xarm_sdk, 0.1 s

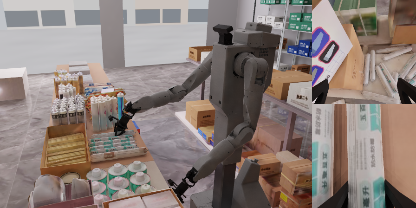R 838 -84 25, 54 -4 -84, -9 -100 -1, 41. L 592 302 -298, 77 12 -63, 1 -99 -17, 89. Base. Camera 1142 1634 874, -31 -89 -34, -95 33 0
right.set_servo_cartesian([838.5, -84.0, 24.8, -179.2, -32.5, -5.3])
right.set_gripper_position(392)
left.set_servo_cartesian([591.7, 301.7, -297.9, -165.1, -49.7, -10.7])
left.set_gripper_position(844)
base.move(0.0, 0.0, 0.0)

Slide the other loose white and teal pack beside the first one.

right.set_servo_cartesian([857.6, -82.3, 24.5, -179.9, -32.7, -5.1])
right.set_gripper_position(360)
left.set_servo_cartesian([591.7, 301.8, -297.9, -165.1, -49.7, -10.7])
